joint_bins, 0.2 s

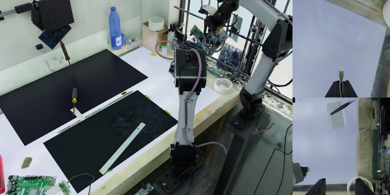R joints -10 82 97 -77 -5 -9, 314 -260 301, 47 0 -89, 0 -100 0, 27. L joints -44 109 65 -9 23 13, 289 -147 77, 14 -66 -73, -92 -37 16, 3. Camera -308 659 870, 56 -49 -67, -66 -75 0

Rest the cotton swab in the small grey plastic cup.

128 128 128 128 128 128 78 128 127 127 128 128 128 0
